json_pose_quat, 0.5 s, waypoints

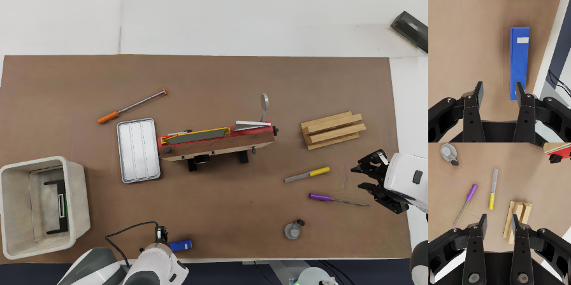R 438 -357 334, 8 3 -100, 91 40 9, 39. L 216 164 68, -3 5 -100, -99 -13 2, 49. Camera 451 16 885, 13 -3 -99, -1 -100 3
{"right": {"position": [0.438, -0.357, 0.334], "rotation": [0.024, 0.549, 0.835, 0.036], "gripper": 0.039}, "left": {"position": [0.216, 0.164, 0.068], "rotation": [0.011, -0.751, 0.660, 0.026], "gripper": 0.049}}

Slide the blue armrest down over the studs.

{"right": {"gripper": 0.040}, "left": {"position": [0.216, 0.149, 0.071], "rotation": [-0.006, -0.756, 0.655, 0.012], "gripper": 0.050}}
